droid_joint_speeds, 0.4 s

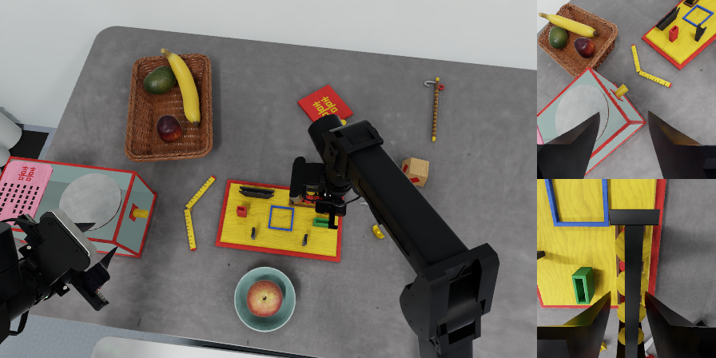R joints 27 134 117 -73 0 -62, 406 -101 49, -2 0 -100, 100 -2 -2, 35. L joints 8 48 53 -56 16 49, 234 288 211, 62 -18 -76, -60 -73 -32, 49. Camera 144 5 765, 38 4 -92, 11 -99 0

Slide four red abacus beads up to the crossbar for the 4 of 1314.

[0.00, 0.01, -0.09, 0.10, 0.00, 0.00, 0.62, 0.00, 0.00, 0.00, 0.00, 0.00, 0.00, 0.43]
